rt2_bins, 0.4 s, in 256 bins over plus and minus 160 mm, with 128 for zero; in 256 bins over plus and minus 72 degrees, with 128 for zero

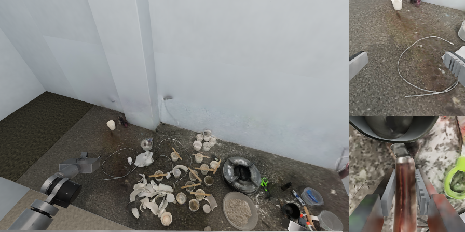R 233 -597 26, 39 -24 -89, -52 -85 0, 18. L 501 445 216, 74 4 -67, 3 -100 -2, 77. Base. Camera 81 -1 956, 71 0 -71, 0 -100 0

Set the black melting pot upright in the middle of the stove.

0 126 131 139 129 129 128 255 128 128 128 128 128 128 2 128 128 128
